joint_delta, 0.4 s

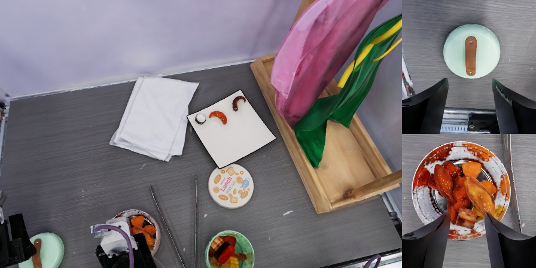R joints 77 133 114 -57 44 67, 197 154 79, 71 3 -70, 7 -100 2, 47. L joints 25 83 61 -52 7 22, 250 418 102, 29 1 -96, 5 -100 1, 57. Camera 147 2 769, 42 -10 -90, -22 -98 0

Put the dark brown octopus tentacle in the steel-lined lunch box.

R482463557443495477484 L500500500500500500501
